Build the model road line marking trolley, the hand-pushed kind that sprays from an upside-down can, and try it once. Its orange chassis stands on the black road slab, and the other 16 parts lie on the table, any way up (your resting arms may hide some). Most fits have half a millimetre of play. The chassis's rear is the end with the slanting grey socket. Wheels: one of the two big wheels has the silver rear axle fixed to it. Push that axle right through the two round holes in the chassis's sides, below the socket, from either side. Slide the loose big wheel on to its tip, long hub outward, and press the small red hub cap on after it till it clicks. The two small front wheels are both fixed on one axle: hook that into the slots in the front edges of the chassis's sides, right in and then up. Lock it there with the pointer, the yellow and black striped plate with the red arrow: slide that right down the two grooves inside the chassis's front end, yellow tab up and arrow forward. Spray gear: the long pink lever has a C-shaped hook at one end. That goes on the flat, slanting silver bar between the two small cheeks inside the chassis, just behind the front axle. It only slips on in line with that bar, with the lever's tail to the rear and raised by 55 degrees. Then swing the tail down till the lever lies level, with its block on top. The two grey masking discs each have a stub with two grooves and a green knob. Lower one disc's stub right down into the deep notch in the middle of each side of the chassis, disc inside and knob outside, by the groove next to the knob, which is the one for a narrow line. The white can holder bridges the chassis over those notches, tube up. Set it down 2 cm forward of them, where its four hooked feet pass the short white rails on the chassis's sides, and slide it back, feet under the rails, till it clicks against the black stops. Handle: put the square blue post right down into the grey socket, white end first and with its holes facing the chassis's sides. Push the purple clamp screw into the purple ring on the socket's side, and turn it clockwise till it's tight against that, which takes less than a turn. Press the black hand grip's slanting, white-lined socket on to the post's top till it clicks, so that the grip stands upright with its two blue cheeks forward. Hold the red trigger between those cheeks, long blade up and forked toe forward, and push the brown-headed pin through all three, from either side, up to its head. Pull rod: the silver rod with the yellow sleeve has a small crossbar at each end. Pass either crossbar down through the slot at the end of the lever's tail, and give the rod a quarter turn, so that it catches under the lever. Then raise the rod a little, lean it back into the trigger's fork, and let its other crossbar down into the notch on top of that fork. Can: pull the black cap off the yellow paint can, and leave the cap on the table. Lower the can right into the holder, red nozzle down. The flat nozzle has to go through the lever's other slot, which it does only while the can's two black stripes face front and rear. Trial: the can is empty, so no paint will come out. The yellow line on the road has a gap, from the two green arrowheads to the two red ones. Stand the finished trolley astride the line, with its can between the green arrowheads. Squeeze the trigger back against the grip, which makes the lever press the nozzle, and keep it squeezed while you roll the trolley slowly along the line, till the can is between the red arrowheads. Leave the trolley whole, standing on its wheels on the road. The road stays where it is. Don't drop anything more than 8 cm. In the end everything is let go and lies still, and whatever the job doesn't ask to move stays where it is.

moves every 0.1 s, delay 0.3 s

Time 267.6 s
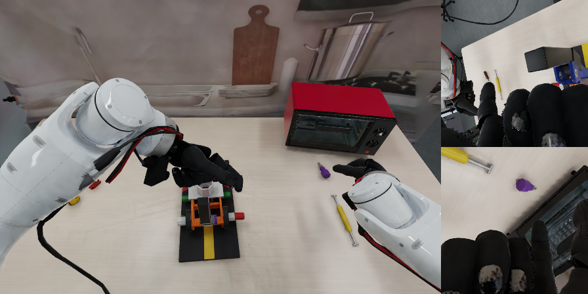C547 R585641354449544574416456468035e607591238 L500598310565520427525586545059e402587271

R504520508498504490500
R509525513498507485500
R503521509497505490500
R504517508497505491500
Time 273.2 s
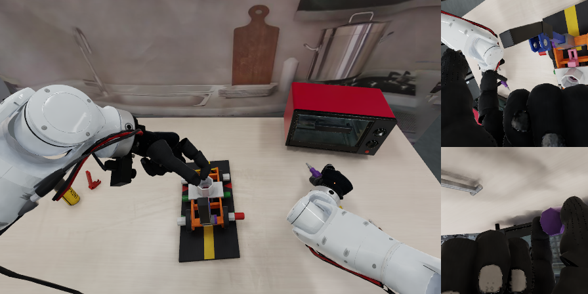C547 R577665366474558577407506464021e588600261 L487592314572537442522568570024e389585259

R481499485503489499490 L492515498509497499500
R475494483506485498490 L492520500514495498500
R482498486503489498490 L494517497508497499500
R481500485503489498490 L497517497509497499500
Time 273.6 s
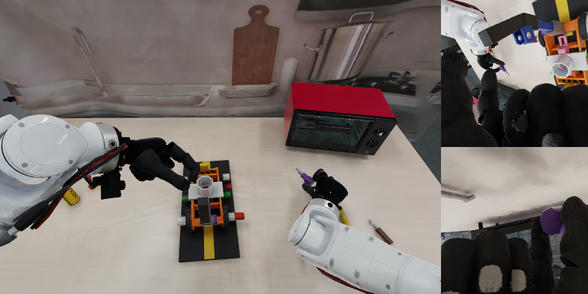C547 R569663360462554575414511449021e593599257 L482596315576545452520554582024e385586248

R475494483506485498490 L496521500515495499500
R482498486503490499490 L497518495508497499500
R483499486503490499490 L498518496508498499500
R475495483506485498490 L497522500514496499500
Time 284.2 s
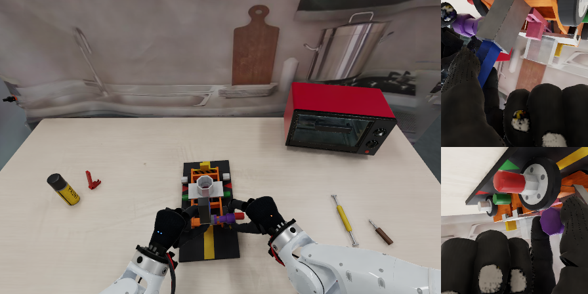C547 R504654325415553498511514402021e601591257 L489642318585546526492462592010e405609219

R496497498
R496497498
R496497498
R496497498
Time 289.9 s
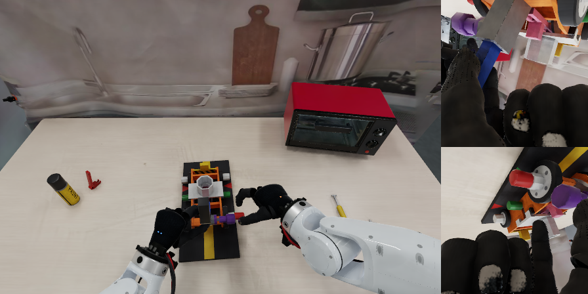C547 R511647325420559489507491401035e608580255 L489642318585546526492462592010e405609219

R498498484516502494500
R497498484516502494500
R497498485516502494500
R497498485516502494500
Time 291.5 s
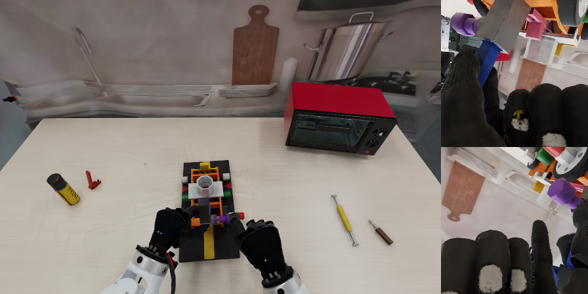C547 R508647316444560557506571430035e596603239 L489642318585546526492462592009e405609219

R494505507
R493504506e488510493
R494503505e489510490
R498506505
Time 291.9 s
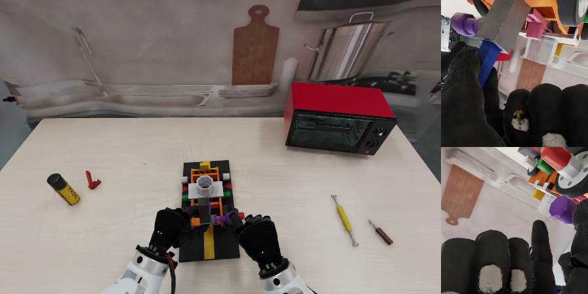C547 R507651321444561557505571430035e592607236 L489642318585546526492462592009e405609219

R497505505
R495504504
R496502504
R498500502501500500463e494505494
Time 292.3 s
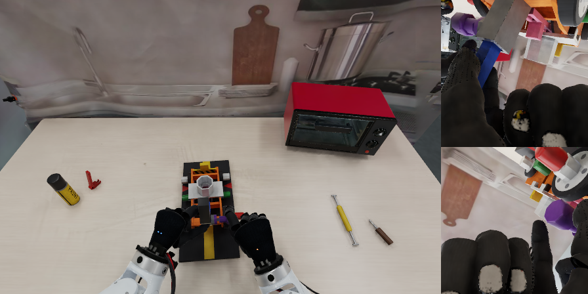C547 R505653323445561557505571429035e588610235 L489642318585546526492462592009e405609219

R499499501501500500463e496504493
R501502500500501500483
R500501500500500499483
R500501500500500499483
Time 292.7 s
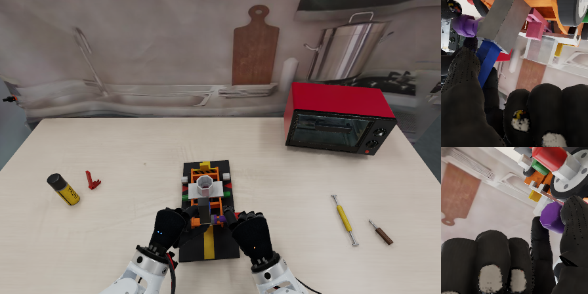C547 R504653324444560557505572430020e586612234 L489642318585546526492462592009e405609219

hold
hold
hold
hold
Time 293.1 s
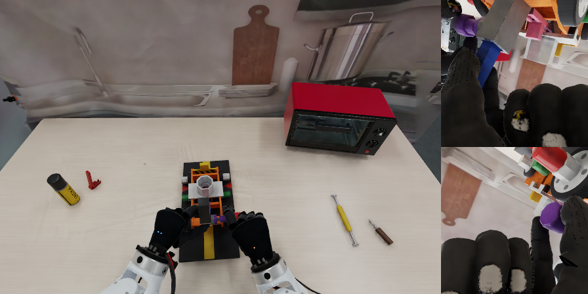C547 R504653324445560558505572430020e586612234 L489642318585546526492462592009e405609219

R499501500492500499490
R498501500484500499490
R498499498482499499490
R498499498483499499490
R498499498483499499490e510493500
R498499498482499499490e508494501
R498499498482500500490
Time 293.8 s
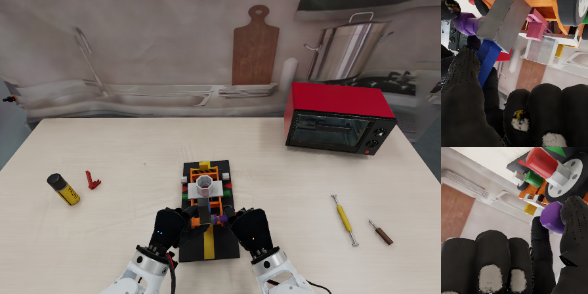C547 R504653325446572544506556417020e591608236 L489642318585546526492462592009e405609219

R498498498482500500490
R498498498482499499490
R498498499483499499490
R498498499483499499490
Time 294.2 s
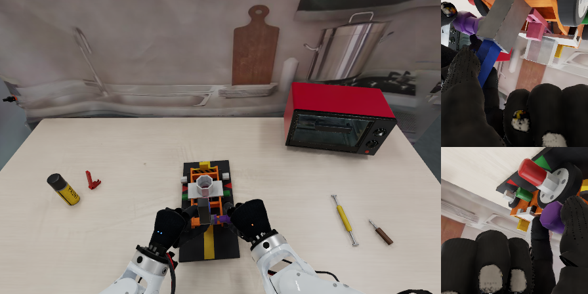C547 R504653325448582524507532406020e594605237 L489642318585546526492462592009e405609219

R498498499483499499490
R498498499483499499490
R498499499483499499490
R497499499482499499490
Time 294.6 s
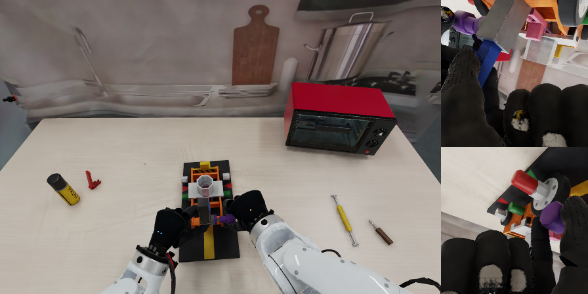C547 R504653324449586502508506400020e595603242 L489642318585546526492462592009e405609219

R497499499482500499490
R497499500490500500490
R498499500
R498499499
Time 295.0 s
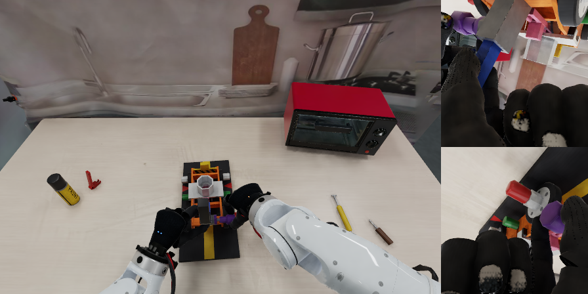C547 R504653324451585479508480402020e594602248 L489642318585546526492462592009e405609219

R498499499
R498499499
R498499499
R498499499
R498499499
R498499499
R498499499
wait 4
R500499500508499499490
R500499500515499498490
R502501498517500497490
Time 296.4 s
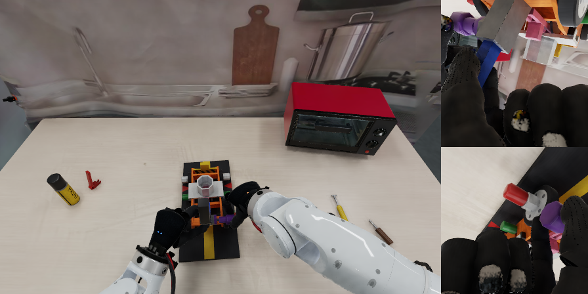C547 R503653324451583474508475404020e593602250 L489642318585546526492462592009e405609219

R502501498517500498490
R502501498517500498490
R502501499517500497490
R502501499517499498490
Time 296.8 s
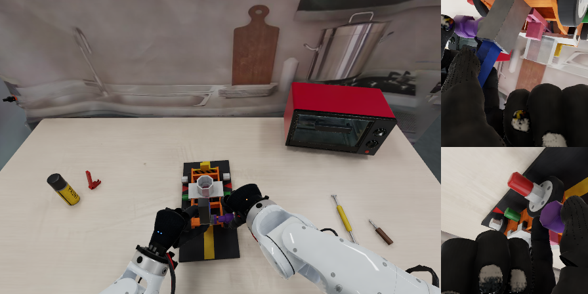C547 R503652325453588492508496400020e595603247 L489642318585546526492462592009e405609219

R502501499518499498490
R502502499518500499490
R502503499517500500490
R502504499517500500490
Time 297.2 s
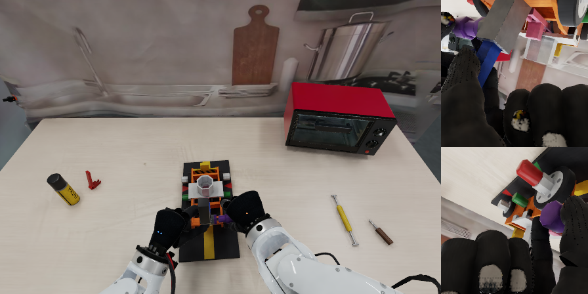C547 R503651324455588515509521403020e595604242 L489642318585546526492462592009e405609219

R502504499517500500490
R502504499517501500490e487513483
R502504499518501500490e483515481
R502504499517501501490
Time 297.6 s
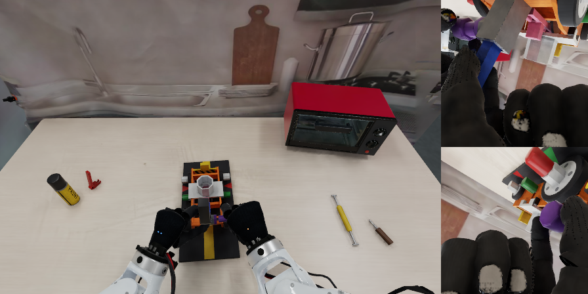C547 R503651324454581537509546412020e593606237 L489642318585546526492462592009e405609219

R502504499517500500490
R501503500510500499490
R501503500e493504493
R501503500e496502494
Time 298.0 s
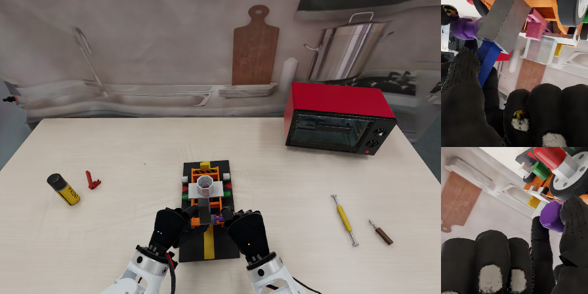C547 R503651324452567557507567426020e587611232 L489642318585546526492462592009e405609219

R501503500
R501502500
R501502500
R501502500
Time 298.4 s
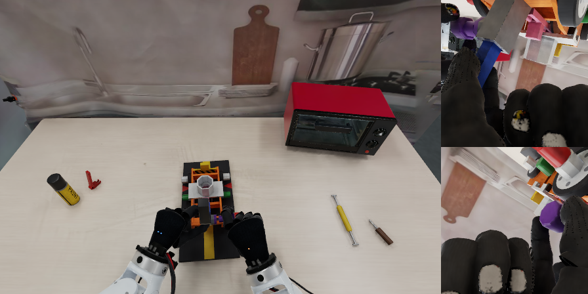C547 R503651324453564561507571430020e585613230 L489642318584546526492462592009e405609219

R501502500
hold
hold
R499501500500500501490
R498502499499500502490
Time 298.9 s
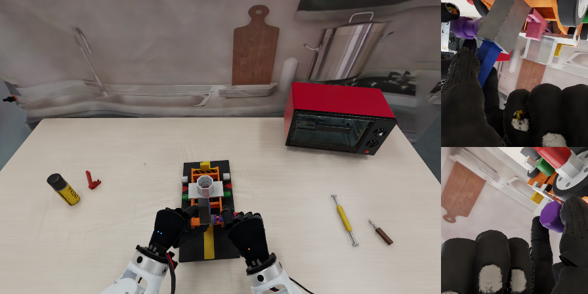C547 R503652324453564561508571430020e584613230 L489642318585546526492462592009e405609219

R497501499499500503490
R496501499500499504490e490506489
R496500498e491505489
R497500498
R496499498
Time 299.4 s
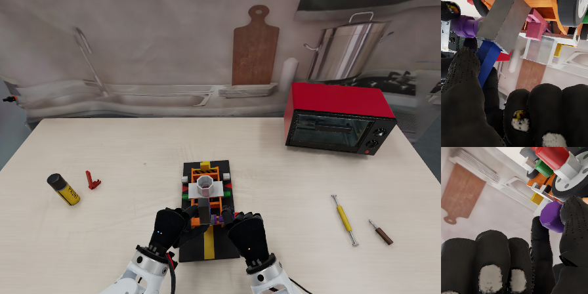C547 R503652324451563560506571430020e583614229 L488642319584547527492462592009e405609219

R496499498
R496499498
R496499498
R496499498
R496499498
R496499498
R496499498
R496499498
R496499498
R496499498
R496498498492499500490
R496498497484499499490
R496496497482499499490
R496495497482499499490
